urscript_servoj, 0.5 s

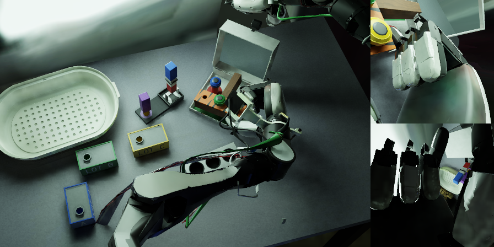R joints 2 -72 107 -138 35 31, 633 -265 192, -5 8 -100, -77 -64 -1, 35, tips 41 103 69, 45 43 74, 24 75 5, 38 73 -10, 51 70 -25. L joints 27 -128 95 100 48 28, 481 -151 58, 37 31 -87, 64 -77 -1, 37, tips 34 -100 76, 37 -37 79, 22 -73 12, 37 -72 -1, 51 -71 -14. Camera -18 164 1008, 46 -17 -87, -35 -94 0
servoj([0.0301, -1.2563, 1.8740, -2.4041, 0.6169, 0.5465]) # right
rq_move(164) # right
set_thumb([0.041, 0.103, 0.069]) # right
set_index([0.045, 0.043, 0.074]) # right
set_middle([0.024, 0.075, 0.005]) # right
set_ring([0.038, 0.073, -0.010]) # right
set_little([0.051, 0.070, -0.025]) # right
servoj([0.4757, -2.2327, 1.6504, 1.7399, 0.8366, 0.4886]) # left
rq_move(157) # left
set_thumb([0.034, -0.100, 0.076]) # left
set_index([0.037, -0.037, 0.079]) # left
set_middle([0.022, -0.073, 0.012]) # left
set_ring([0.037, -0.072, -0.001]) # left
set_little([0.051, -0.071, -0.014]) # left

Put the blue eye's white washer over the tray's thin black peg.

servoj([0.0282, -1.2596, 1.8779, -2.3994, 0.6183, 0.5420]) # right
rq_move(148) # right
set_index([0.045, 0.044, 0.074]) # right
servoj([0.5041, -2.2639, 1.7063, 1.7993, 0.8234, 0.4486]) # left
rq_move(205) # left
